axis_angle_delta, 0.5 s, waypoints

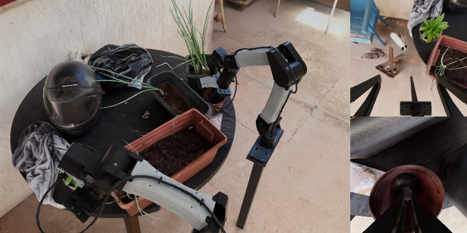R 280 -384 62, 29 8 -95, 65 -75 13, 13. L 279 355 310, 47 1 -88, 0 -100 -1, 98. Camera -146 610 1090, 36 -57 -73, -85 -53 0

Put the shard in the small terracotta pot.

right position: 1.1 0.3 -1.9; rotation: 0.27 0.89 0.36 3.3; gripper: 0.8
left position: 0.0 0.0 0.0; rotation: 0.32 -0.95 0.01 0.1
